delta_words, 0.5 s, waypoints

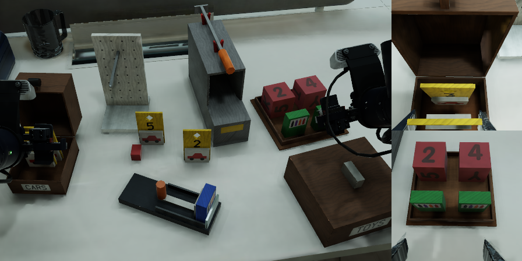R 247 481 494, -22 71 67, 95 1 30, 59. L -277 503 447, 3 65 76, 100 -1 -3, 50. Camera 602, 0 73 68, 100 0 0

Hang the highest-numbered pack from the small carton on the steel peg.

R right 0 open 1 L right 63 up 53 near 4 ccw 1 close 43
